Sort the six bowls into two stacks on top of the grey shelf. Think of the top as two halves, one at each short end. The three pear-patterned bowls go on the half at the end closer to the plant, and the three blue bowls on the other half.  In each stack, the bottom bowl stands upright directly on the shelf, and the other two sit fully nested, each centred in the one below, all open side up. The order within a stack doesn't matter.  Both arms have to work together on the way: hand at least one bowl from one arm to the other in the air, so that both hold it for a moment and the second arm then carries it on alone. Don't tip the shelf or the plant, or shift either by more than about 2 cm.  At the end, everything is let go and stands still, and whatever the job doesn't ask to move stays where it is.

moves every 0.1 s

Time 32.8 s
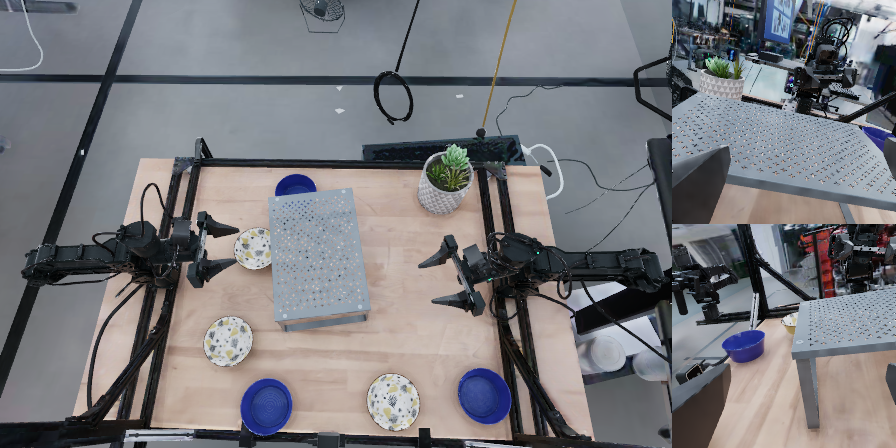C566 R544717312403506477479519596082 L443713335600497508507475403081

L500501498499501501500
L501504494495503504500
L502509489490505508500
L502513482486507512500
L500517477483509516500
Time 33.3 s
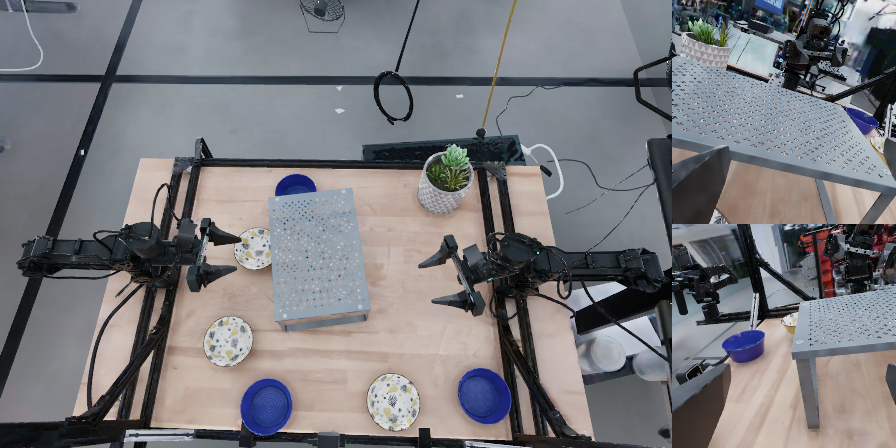C566 R544717312403506477479519596082 L443717329599511500504463407081

L498521473480509520500
L494523470478508524500
L490523467478507526500
L485524468480504529500
L481524468482503531500
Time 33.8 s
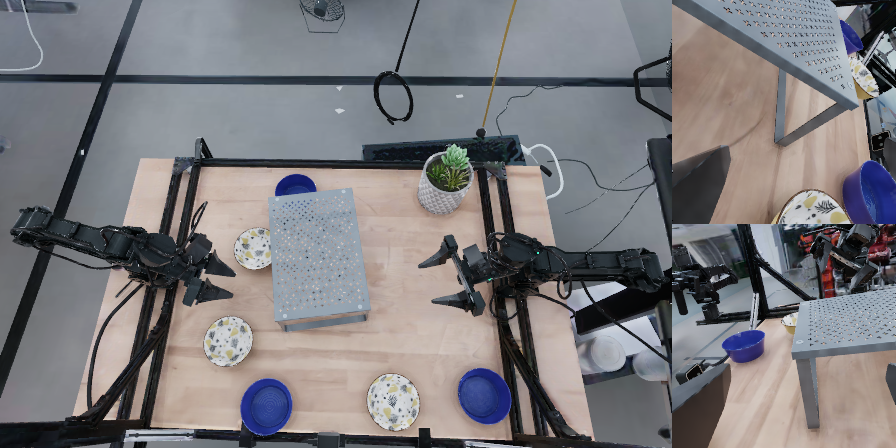C566 R544717312403506477479519596082 L437728314584549478517438424081

L478521471484501532500
L475519475487498532500
L473517477491496531500
L473515481495495529500
L474512486497494526500
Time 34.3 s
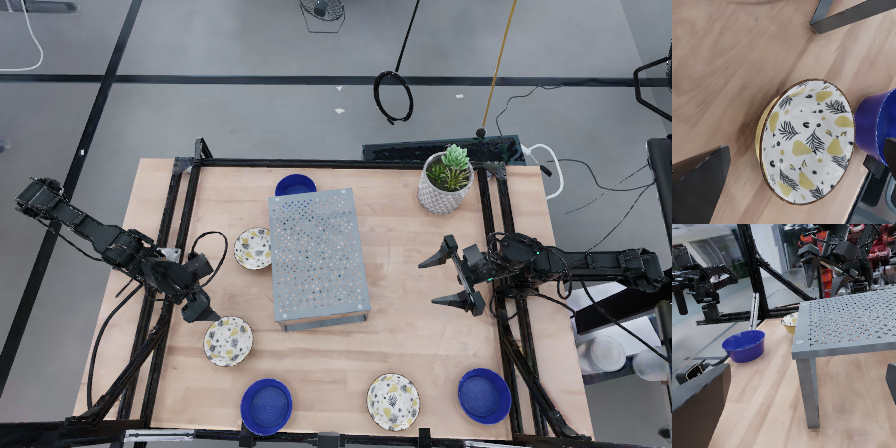C566 R544717312403506477479519596082 L424737303550582471553445435081

L476509489499494522500
L481506492500495518500
L486504495501496513500
L492503498502497508500
L496501499501499503500
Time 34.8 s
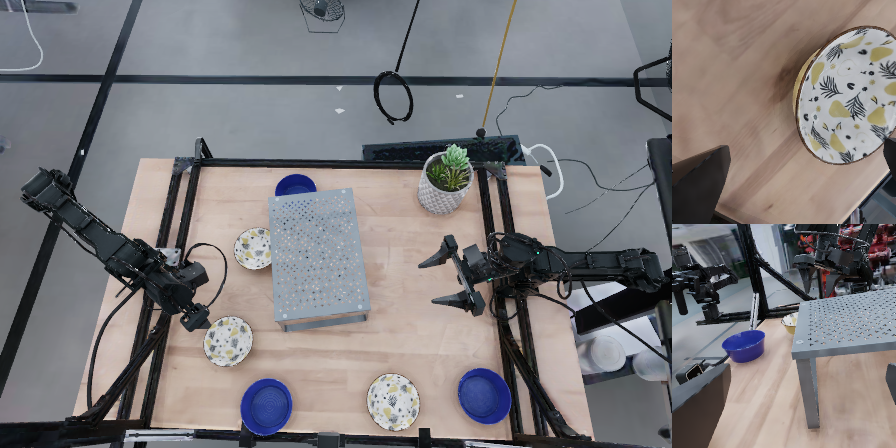C566 R544717312403506477479519596082 L416741300529593476569462438081

hold
hold
hold
hold
hold
L502505499500500500460
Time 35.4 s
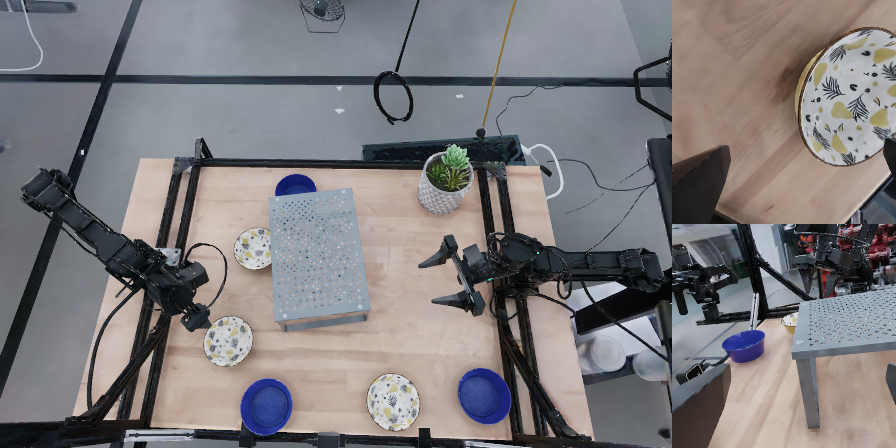C566 R544717312403506477479519596082 L416741300529593477569463438075

L505510498500500500460
L506514498500500500461
L505512498500500500481
L505511497500500500492
L506511497
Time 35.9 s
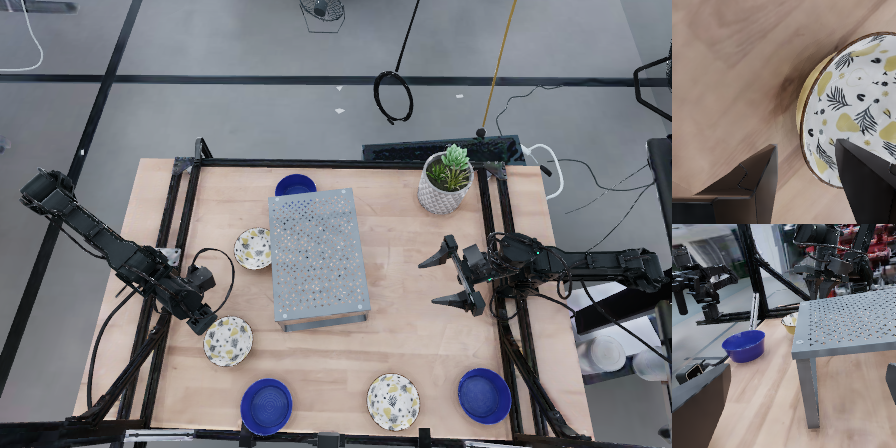C566 R544717312403506477479519596082 L419747299529593477569463438030

L506513497
L504510498
L504510497
L504512497
L503509498
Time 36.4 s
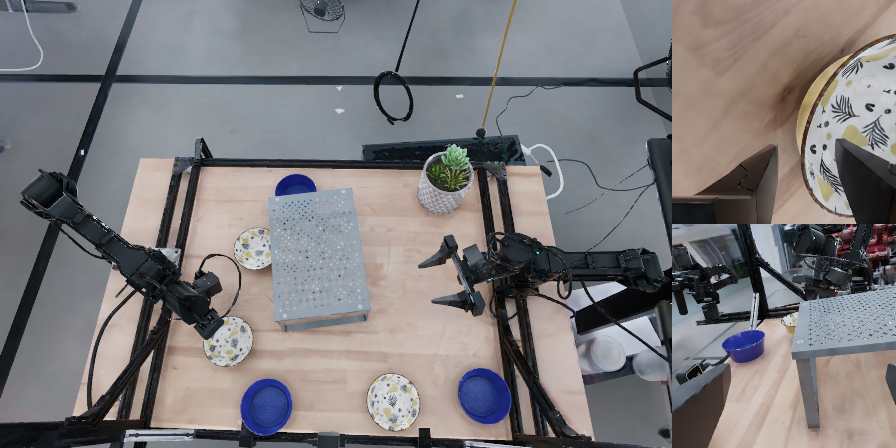C566 R544717312403506477479519596082 L421753298530593477569463438030

L501505498
L500503499501500500470
L501501500500500500470
L500500500500500500483
hold
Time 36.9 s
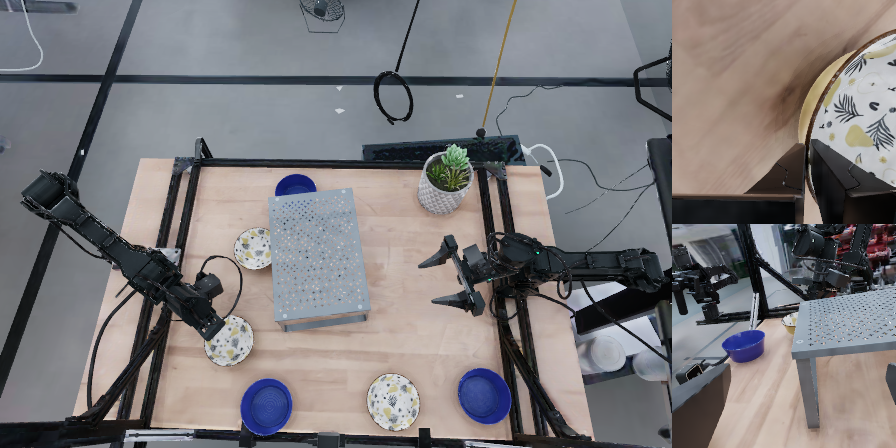C566 R544717312403506477479519596082 L421754297529593477569463438003

hold
hold
L501488500
L501476500
L505457498499499499498
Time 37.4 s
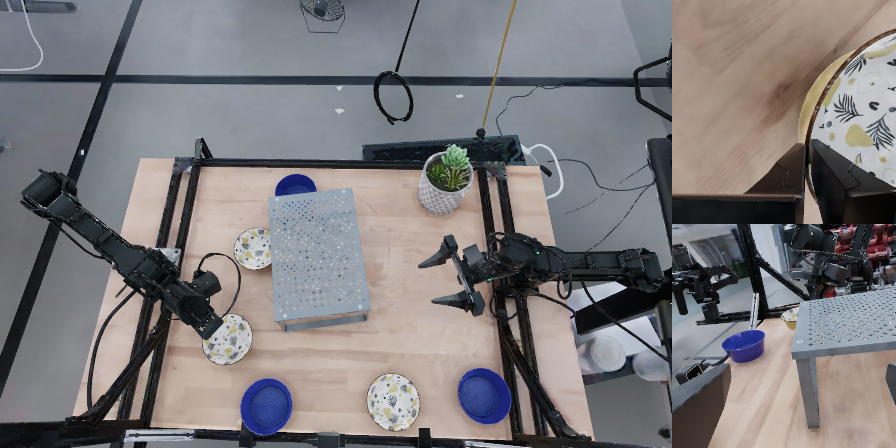C566 R544717312403506477479519596082 L421748298529593478570464438003

L507445496499498499498
L512440494499498499498
L515443493500498499498
L522446489500497499498
L527448487
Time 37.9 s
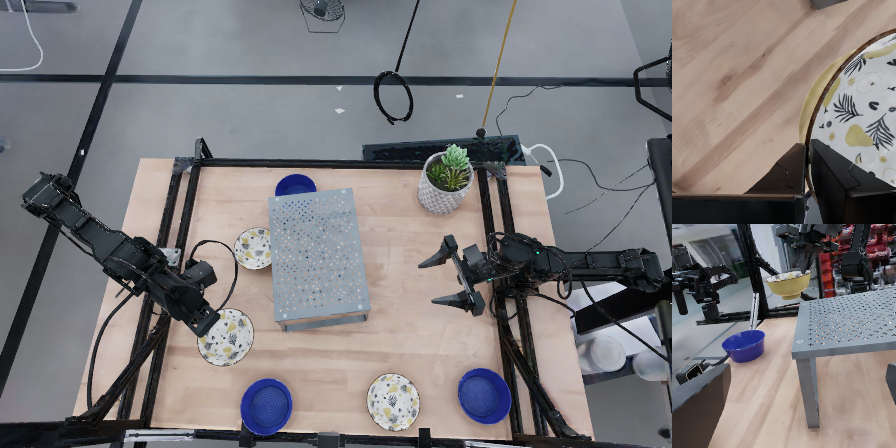C566 R544717312403506477479519596082 L429720293531593478572463441003

L529459486499498499498
L528469487499498499498
L515485492
L505494497
hold
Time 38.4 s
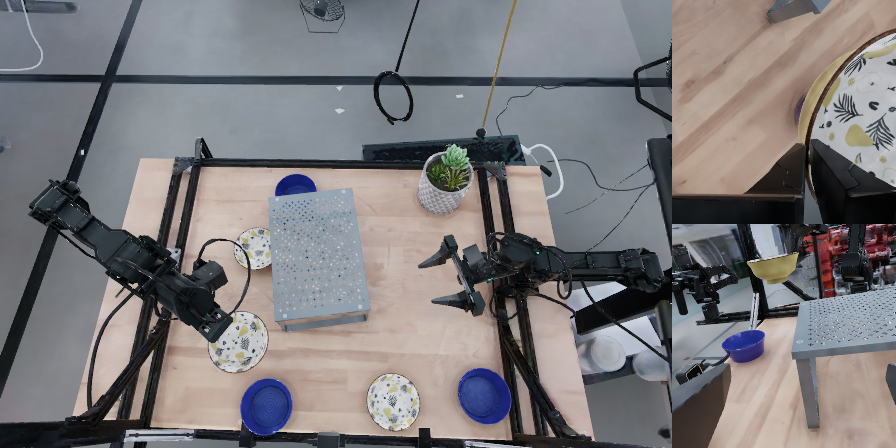C566 R544717312403506477479519596082 L437710289532592479573462443003

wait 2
L507498503500497500498
L523494509500491500498
L543490519500483500498
L558488530500477500498
L567490543501473500498
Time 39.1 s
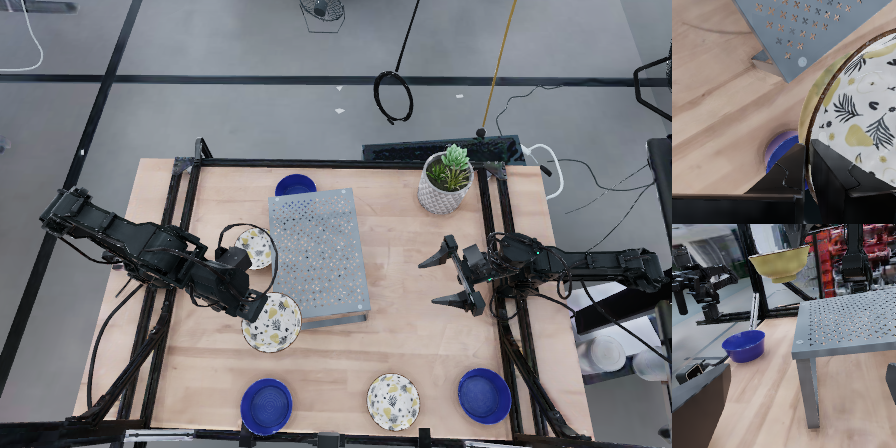C566 R544717312403506477479519596082 L456706298535593488585463463003

L566492552500472500498
L558496555500474500498
L545498550500479500498
L527500533500487500498
L511500514500495500498
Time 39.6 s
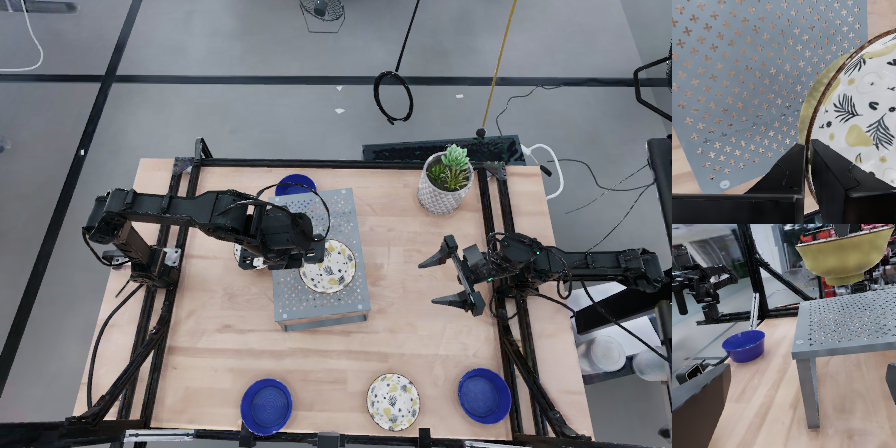C566 R544717312403506477479519596082 L479706319537593501593463494003

L502500503
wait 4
R500499500
R499497500497501498500
R499493501494501495500
R498490502492502492500
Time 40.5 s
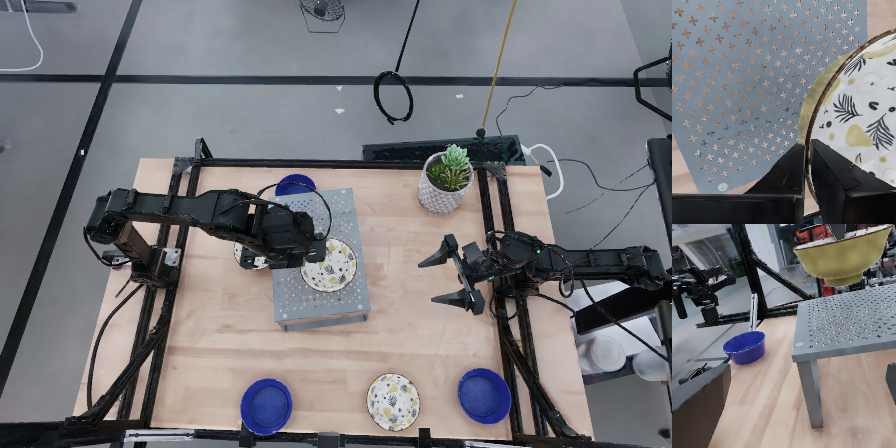C566 R544715313403509478481525595082 L480706319537593501593463494003

R497487503490503490500
R496485502488504488500
R494483503486505486500
R492481503484506485500
R490480504483508484500
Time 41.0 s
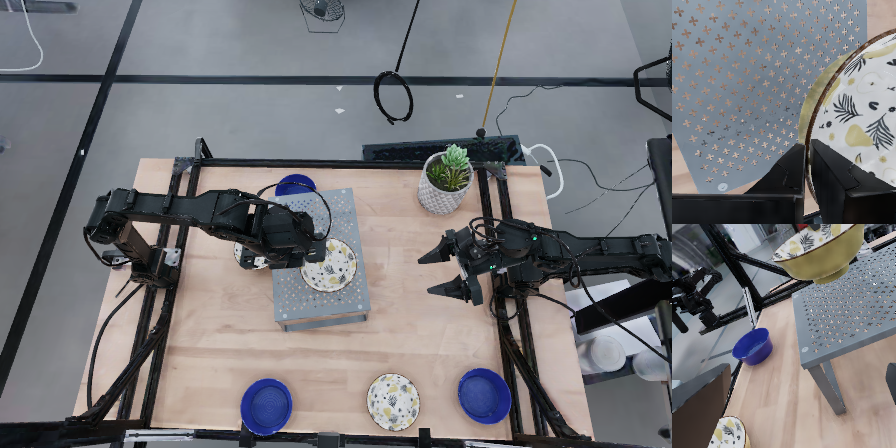C566 R541707314405525482496550586082 L480706319537593501593463494003

R488481503482509482500
R486480504482510482500
R485481503482511481500
R483482503482512481500
R481484504483514481500
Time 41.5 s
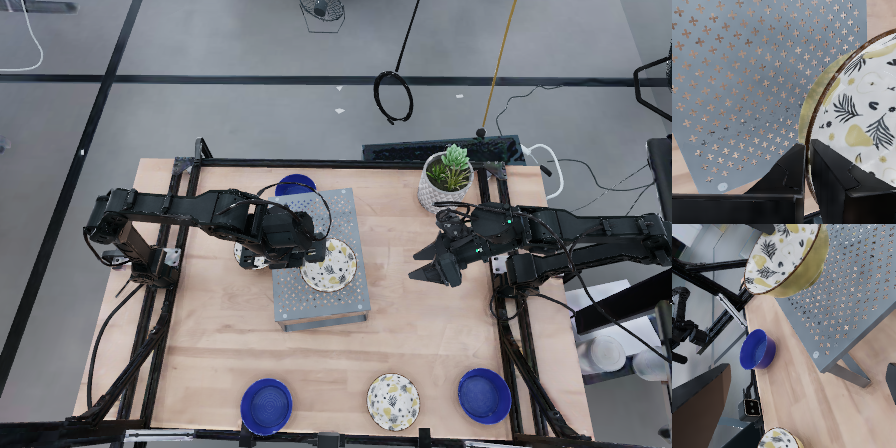C566 R533698316414549487531571564082 L480706319537593501593463494003

R480486503484515482500
R479488503484516482500
R480490503485517483500
R480493503487517483500
R480496503489516484500
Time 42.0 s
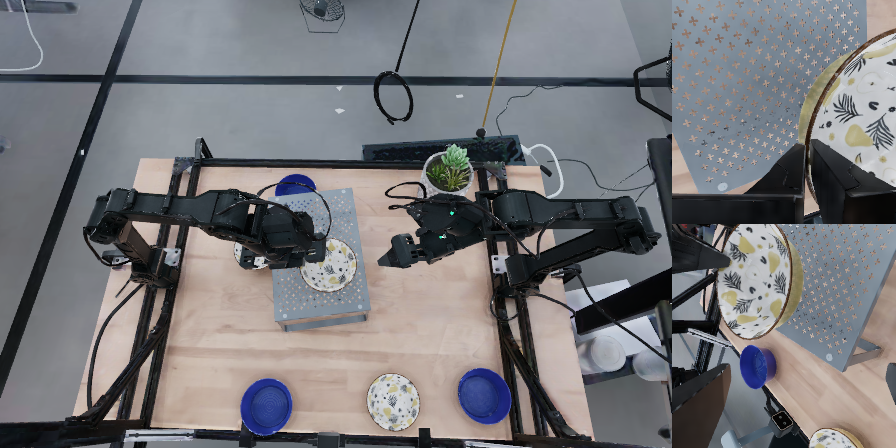C566 R523693318430571494566568531082 L480706319537593501593463494003

R481498502490515486500
R483499501492515488500
R485501501493514488500
R487502501494513489500
R489503501495511491500
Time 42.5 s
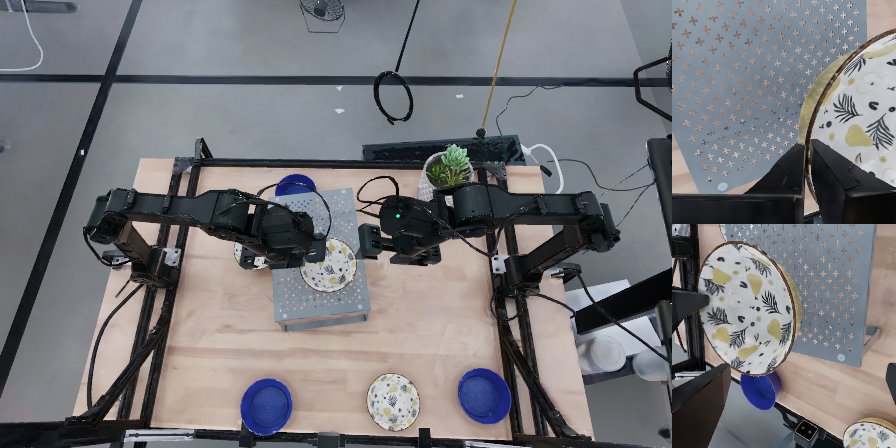C566 R515694319445583499583555504082 L480706319537593501593463494003

R491502501497509494500
R494502501498506496500
R496501500499504497500
hold
hold
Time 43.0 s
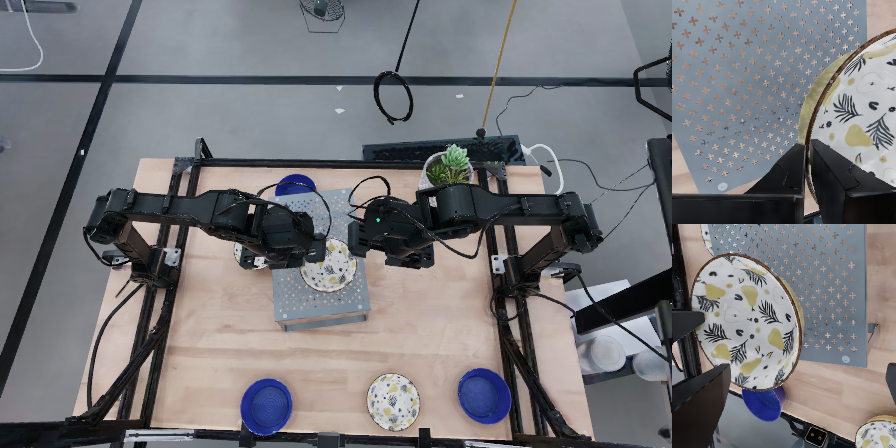C566 R513694319450586501586550495082 L480706319537593501593463494003

hold
hold
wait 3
R498505501500500500460
R495509501500500501460
R493511501500500501461
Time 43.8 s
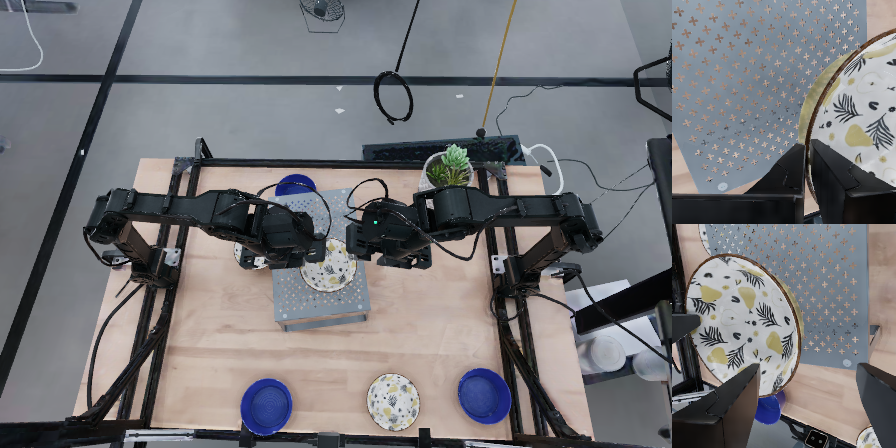C566 R512697319449586501586551495045 L480706319537593501593463494003

R494509500500500500480
R496506500500499500492
R496506500
R496507500
R496506500
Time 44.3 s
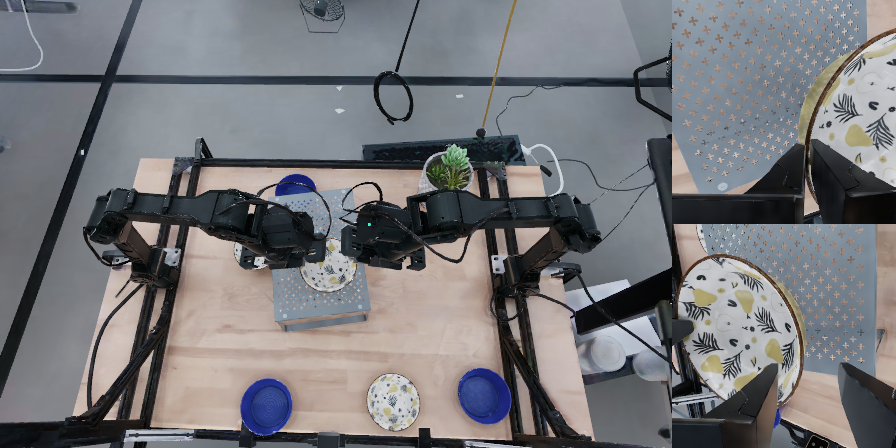C566 R510701320449586501586551496031 L480706319537593501593463494003

R496506500
R497505500
R497505500500500501500
R497504500
R497504500
